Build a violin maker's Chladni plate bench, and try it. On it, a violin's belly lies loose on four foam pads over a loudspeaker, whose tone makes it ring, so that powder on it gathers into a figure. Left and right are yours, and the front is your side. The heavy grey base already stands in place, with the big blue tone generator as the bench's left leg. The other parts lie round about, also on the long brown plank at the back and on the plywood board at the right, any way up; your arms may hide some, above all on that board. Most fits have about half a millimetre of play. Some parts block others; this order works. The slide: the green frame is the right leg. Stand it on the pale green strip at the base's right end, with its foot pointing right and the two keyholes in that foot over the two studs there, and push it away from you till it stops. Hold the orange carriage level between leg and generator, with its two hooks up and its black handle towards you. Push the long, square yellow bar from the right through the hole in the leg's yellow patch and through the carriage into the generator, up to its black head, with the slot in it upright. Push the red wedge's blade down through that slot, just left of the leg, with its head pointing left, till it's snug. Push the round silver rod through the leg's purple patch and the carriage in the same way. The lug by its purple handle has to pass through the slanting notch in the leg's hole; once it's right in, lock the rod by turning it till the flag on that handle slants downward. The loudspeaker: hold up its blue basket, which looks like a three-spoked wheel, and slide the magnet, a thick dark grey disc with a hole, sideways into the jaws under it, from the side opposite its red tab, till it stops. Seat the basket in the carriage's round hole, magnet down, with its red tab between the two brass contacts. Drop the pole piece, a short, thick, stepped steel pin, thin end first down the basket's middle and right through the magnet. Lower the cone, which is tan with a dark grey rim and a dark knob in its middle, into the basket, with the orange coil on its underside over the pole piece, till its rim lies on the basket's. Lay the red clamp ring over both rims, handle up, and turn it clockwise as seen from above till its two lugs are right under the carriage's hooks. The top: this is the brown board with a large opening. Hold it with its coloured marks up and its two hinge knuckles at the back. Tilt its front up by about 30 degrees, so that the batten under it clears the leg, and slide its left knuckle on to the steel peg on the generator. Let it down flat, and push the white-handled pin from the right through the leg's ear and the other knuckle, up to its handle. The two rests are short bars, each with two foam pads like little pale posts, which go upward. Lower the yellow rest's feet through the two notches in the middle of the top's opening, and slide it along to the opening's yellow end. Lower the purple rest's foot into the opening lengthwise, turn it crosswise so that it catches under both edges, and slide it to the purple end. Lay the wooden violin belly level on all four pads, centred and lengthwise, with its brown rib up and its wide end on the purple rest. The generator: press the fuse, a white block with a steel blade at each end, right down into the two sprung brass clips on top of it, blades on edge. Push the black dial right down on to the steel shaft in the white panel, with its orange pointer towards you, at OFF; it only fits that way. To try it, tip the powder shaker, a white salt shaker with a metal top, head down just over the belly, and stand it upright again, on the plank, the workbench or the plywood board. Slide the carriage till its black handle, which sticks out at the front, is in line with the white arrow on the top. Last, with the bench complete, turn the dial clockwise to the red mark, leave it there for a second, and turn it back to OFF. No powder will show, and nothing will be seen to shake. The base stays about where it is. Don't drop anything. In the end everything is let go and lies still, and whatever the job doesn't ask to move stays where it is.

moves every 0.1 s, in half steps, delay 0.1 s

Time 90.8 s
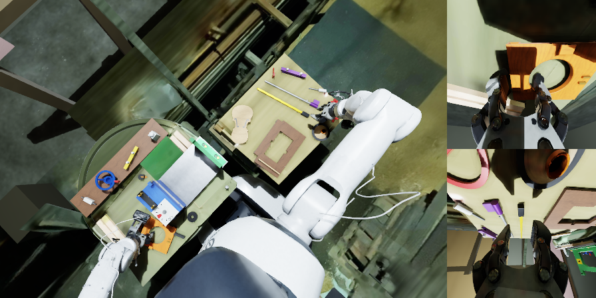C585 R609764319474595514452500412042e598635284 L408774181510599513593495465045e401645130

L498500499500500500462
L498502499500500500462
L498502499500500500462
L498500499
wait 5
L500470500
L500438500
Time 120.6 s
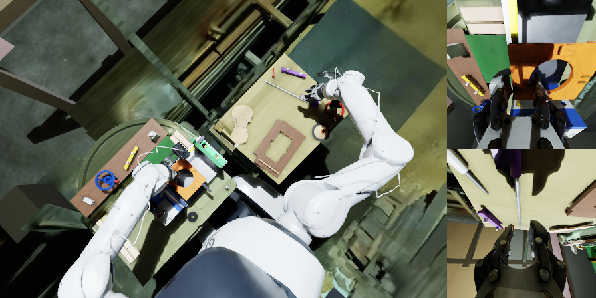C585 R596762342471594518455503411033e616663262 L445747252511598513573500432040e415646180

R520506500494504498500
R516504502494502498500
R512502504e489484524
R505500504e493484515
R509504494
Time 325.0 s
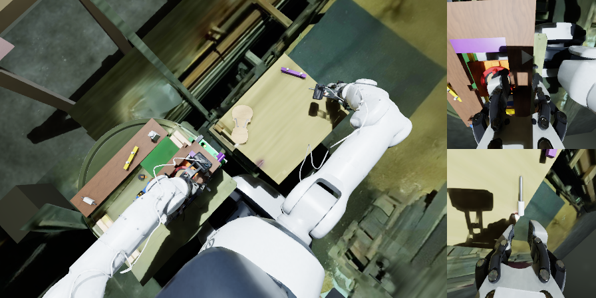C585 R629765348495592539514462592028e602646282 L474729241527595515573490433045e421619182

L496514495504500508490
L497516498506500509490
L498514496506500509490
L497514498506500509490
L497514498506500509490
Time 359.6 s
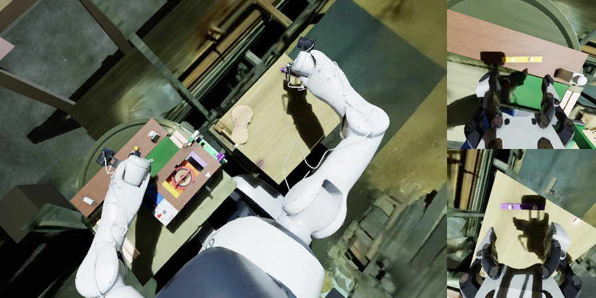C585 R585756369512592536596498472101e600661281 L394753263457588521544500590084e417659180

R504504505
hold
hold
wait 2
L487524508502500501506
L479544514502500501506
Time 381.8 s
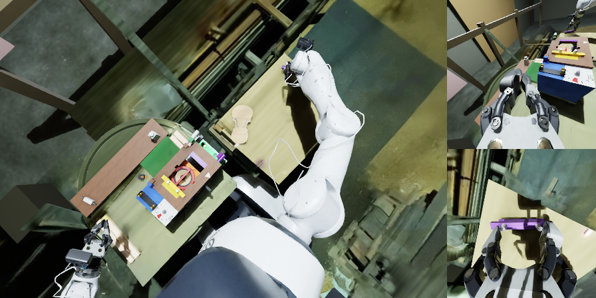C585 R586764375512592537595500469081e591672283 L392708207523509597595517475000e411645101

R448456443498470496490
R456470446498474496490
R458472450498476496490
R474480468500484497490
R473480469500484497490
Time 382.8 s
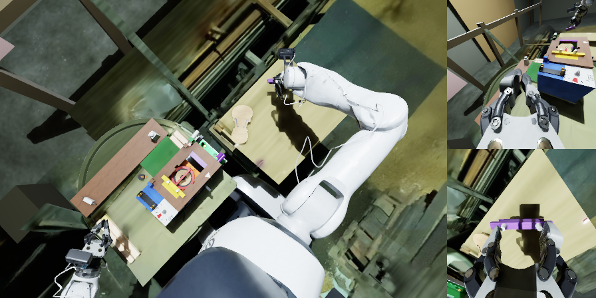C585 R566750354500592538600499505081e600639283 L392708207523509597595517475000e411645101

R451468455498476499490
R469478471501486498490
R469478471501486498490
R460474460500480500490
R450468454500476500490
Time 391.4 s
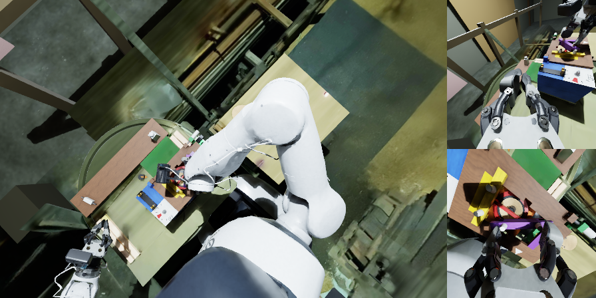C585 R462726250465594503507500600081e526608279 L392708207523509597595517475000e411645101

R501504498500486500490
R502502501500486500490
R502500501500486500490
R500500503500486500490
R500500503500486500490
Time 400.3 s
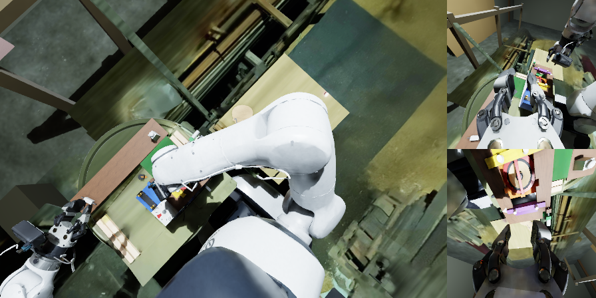C585 R469703253501600501444499583049e529592265 L397668228546516587588482456023e407636109

R515496517502522501540 L514456531489510484500
R519496522502526501538 L520438540489516484500
R510496513500514500524 L512462524496510492500e488540526
R512500514503518500510 L515466527495510486500
R519506522503528500500 L525464537487514478500
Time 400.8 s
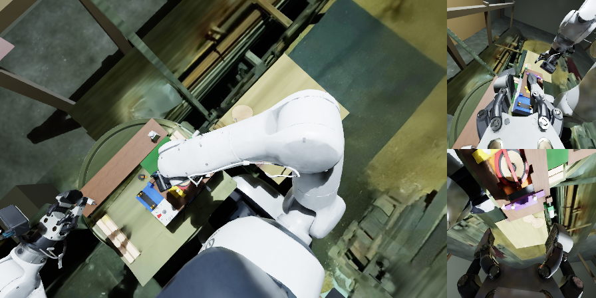C585 R473702258501600503461498592109e533591266 L401657235556515581580466451023e404640117

R517504518502524501500 L525468534489514484500
R517510521502526501500 L530482530488514486500
R523516525502534501500 L541488536484516478500e489516557
R529524532502538501500 L557506538482520474500e491532561
R529528532502538501500e515514527 L559520532483520472500
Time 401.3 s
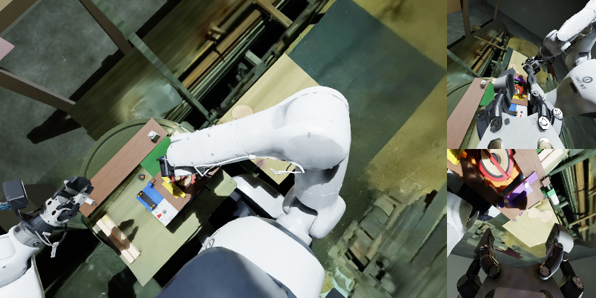C585 R479706265502600504488496599109e536592268 L412651245571512569563445445023e402640130

R517518518503522500500e510512520 L535522517489512484500
R514518511500518500500 L532530511491510488500
R515522514502522501500 L542542511488512483500e502546527
R519524517500524500500 L550552513486514482500e503556530
R518524516500524500500 L546548510492512481500
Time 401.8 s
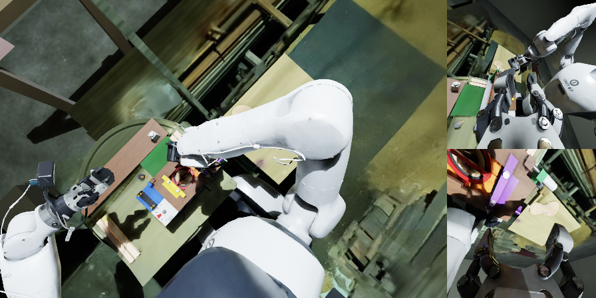C585 R485711270503600505510494599109e538594272 L423660249580508559547431445023e401647139

R517526521502524501500 L544554506491510483500
R518528519503524500500 L546560505488512483500
R513518510500516500500 L530540503493508490500e508542516
R511520508500516500500 L530542503494506491500e510548513
R513526515502522501500 L535546504492508487500
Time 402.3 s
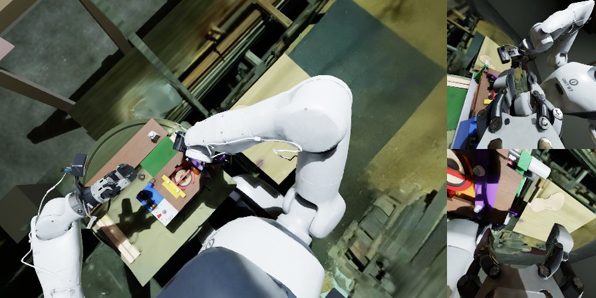C585 R489717274504600506529493595109e539597276 L432671250585501553534422447023e403657144

R518530519500524500500 L546562502489512484500
R513518512500516500500 L529540502493506490500
R510520513500516500500e509520522 L526544499493506492500
R512526517502522501500e511526526 L533552500493508490500e519550517
R515532519502524501500 L546566500490510487500e526560522
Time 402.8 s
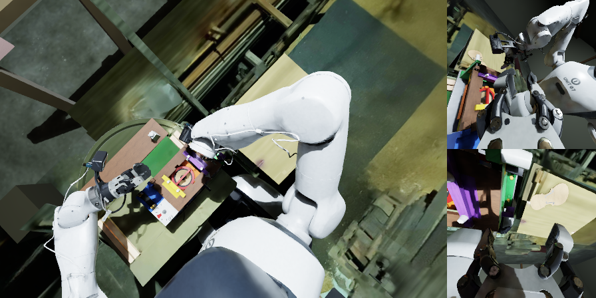C585 R493723278505600507544492589109e540600280 L440682250588497546523417450023e406665148

R510520513500514500500 L527540501496504489500
R510520513500516500500 L524540501494506491500
R511526518502522501500 L532550501493508490500
R516532522503526500500 L544564501491508488500
R509522514503516500500 L528542499494506491500
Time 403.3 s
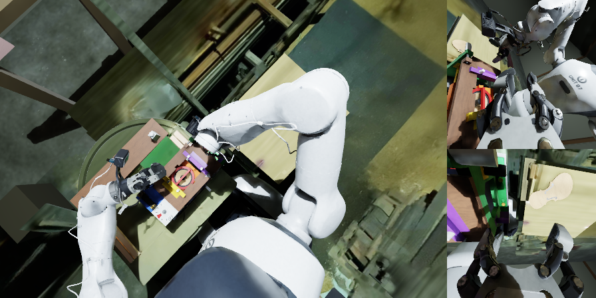C585 R497730282507600507562491578109e542607285 L450696251591490540510412454023e411675154

R515530519502522501500 L510518497e514522505
R523544530502534501500 Le507514498
R530554533503540500500
R529554532503540500500
R531554531503538500500
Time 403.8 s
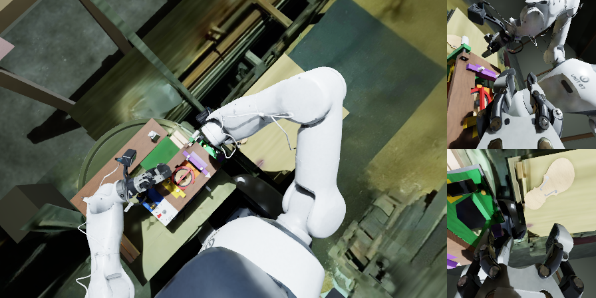C585 R502739288508599507579489560109e545614290 L451698250591488539508411455023e414679155

R532554534503538500500
R531556531503540500500
R530556533503540500500e500536513
R529556532502538501500e494534511
R532554537504538498500
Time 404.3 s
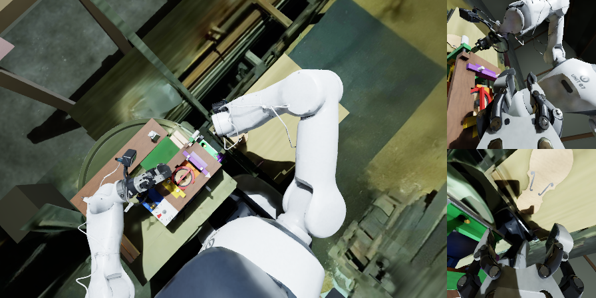C585 R510753295510599505595489529109e549625295 L451698250591488539508411455023e414679155

R520534523501522498500
R515530519501518498500
R513532522502524501500
R517534521502524501500
R508518513503514500500e490508500
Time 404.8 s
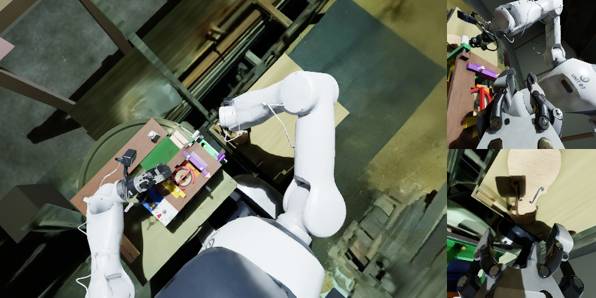C585 R517763302512599504599488504109e550633297 L451698250591488539508411455023e414679155

R504514511503510500500e486504499
R506516515503510500500
R509518514503512500500
R506514512502510501500
R503510510502508501500
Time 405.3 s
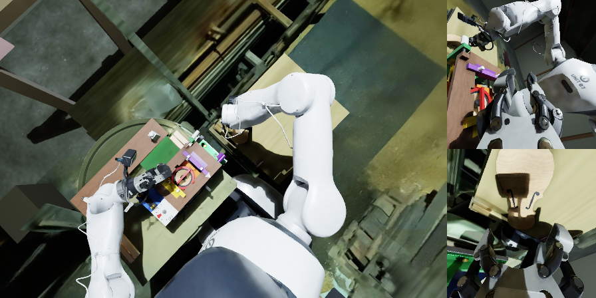C585 R519767304513599504599488495109e549635297 L451698250591488539508411455023e414679155

R501510508502510501500
R501510508500508500500
R502510511500508500500
R498508509
R496504505
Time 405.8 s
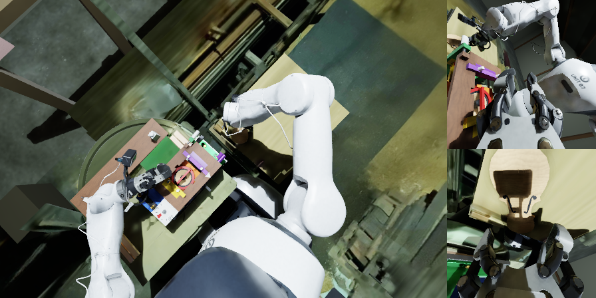C585 R520770305513599504598487488109e550638298 L451698250591488539508411455023e414679155

R496500502
R493498502
R493498502
R493498502
R493500502
R493500502
R498500503
hold
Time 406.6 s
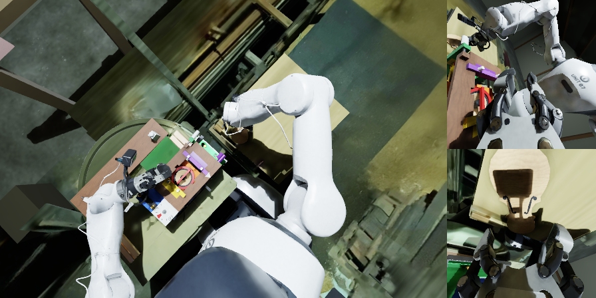C585 R520770306513599504598488488109e549639298 L451698250591488539508411455023e414679155

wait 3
R502522501
R504542501
R511546498
R507528498
R504522498
R500522500
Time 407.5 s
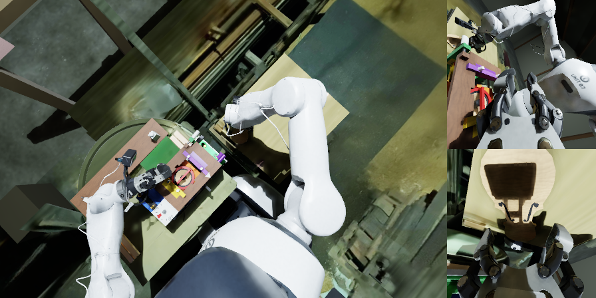C585 R521777306513599504598488487109e547644298 L451698250591488539508411455023e414679155

R503522500
R501518498e477508497
R501516498e475504496
R504510501
R506510499
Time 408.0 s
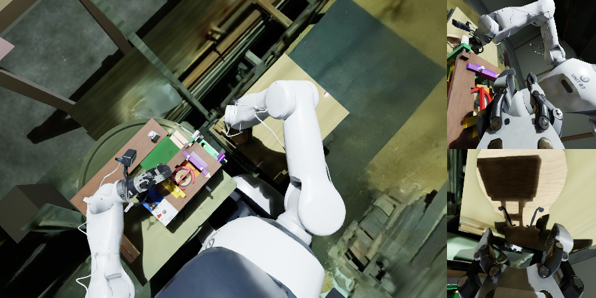C585 R521782306512599504599488488109e543646298 L451698250591488539508411455023e414679155

R503512500
R503514500
R501510498e481502495
R498504499499500502494e482498497
R502500501498498499494
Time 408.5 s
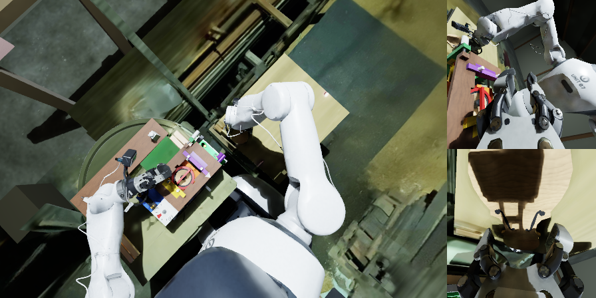C585 R522785305512599503599488488108e541648297 L451698250591488539508411455023e414679155

R502498504500500500488
R500500503500500500488
R502500501500500500488
R502500501500500500488
R502500501500500500488
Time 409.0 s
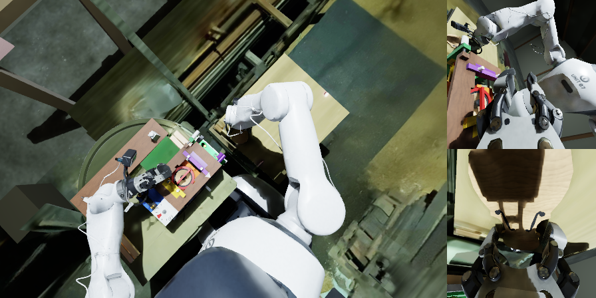C585 R522784306512599503599488488088e540648297 L451698250591488539508411455023e414679155

R503500500500500500488
R503500500500500500488
R501500498500500500488
R501500498500500500488
R501500498500500500494
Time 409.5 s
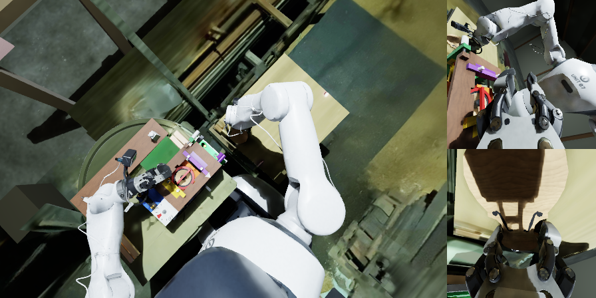C585 R522784306512599503599489488075e540648297 L451698250591488539508411455023e414679155

R501500498500500500494
R501500498500500500494
R500500500500500500504
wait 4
R500484500
R500470500
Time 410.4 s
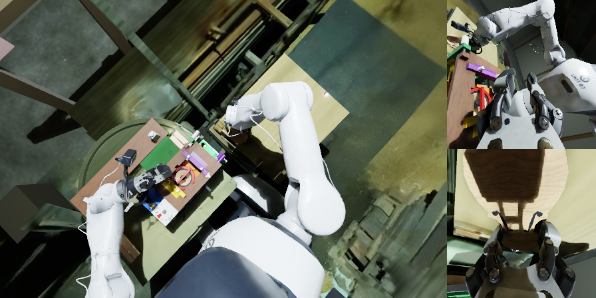C585 R522784306512599503599489488075e541647297 L451698250591488539508411455023e414679155

R500462503
R500460503
R500476503
R498492503
hold
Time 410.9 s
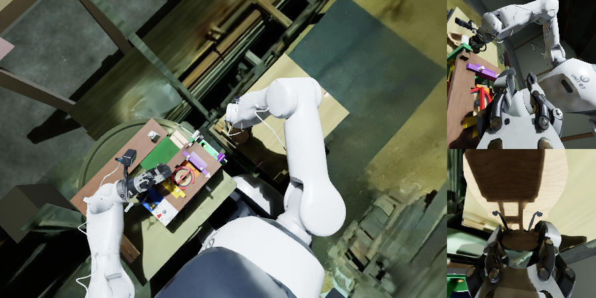C585 R522777306512599503599489488075e545639297 L451698250591488539508411455023e414679155

hold
R482460487500492513500
R465424471501486528500
R453406462501484536500
R456404459501484536500
R455406460501484536500e597448481
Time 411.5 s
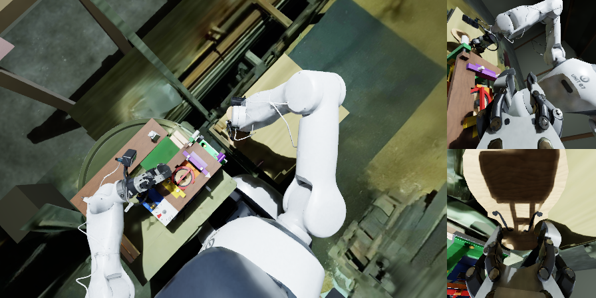C585 R514761299489599504599511500075e557629296 L451698250591488539508411455023e414679155

R455408460501484536500e598462477
R453412459499484537500
R452414461501482538500
R456418462501484536500
R456420462501484536500
